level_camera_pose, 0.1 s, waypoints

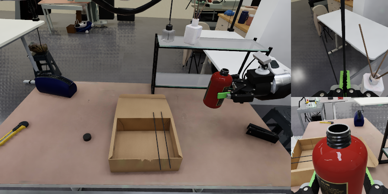R 279 334 477, -97 23 8, 9 1 100, 70. L 106 42 716, 56 39 73, 80 -1 -60, 2. Camera 554, 3 62 78, 100 -4 0
R570584369403523508509501600070 L526510429556539573580499440002

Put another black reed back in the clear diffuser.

R570583369403523508508502600029 L528513432555538574580499440000
